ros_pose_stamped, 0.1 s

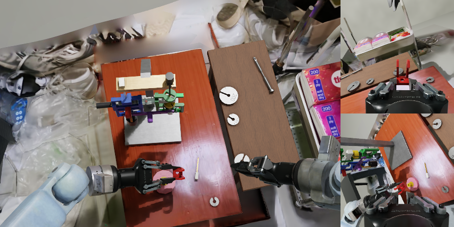R 290 -178 259, 31 64 -70, -39 -59 -71, 17. L 321 -42 118, 3 -93 -37, -95 9 -31, 26. Camera 108 6 1352, 30 -4 -95, -13 -99 0
right_pose: {position: {x: 0.2896, y: -0.1777, z: 0.2591}, orientation: {x: -0.888, y: 0.247, z: -0.067, w: 0.381}}
right_gripper: {position: 0.0171}
left_pose: {position: {x: 0.3207, y: -0.0421, z: 0.1180}, orientation: {x: 0.490, y: -0.668, z: 0.464, w: 0.315}}
left_gripper: {position: 0.0258}

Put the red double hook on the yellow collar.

right_pose: {position: {x: 0.2901, y: -0.1780, z: 0.2592}, orientation: {x: -0.888, y: 0.246, z: -0.068, w: 0.381}}
right_gripper: {position: 0.0173}
left_pose: {position: {x: 0.3194, y: -0.0280, z: 0.1014}, orientation: {x: 0.543, y: -0.607, z: 0.472, w: 0.338}}
left_gripper: {position: 0.0000}
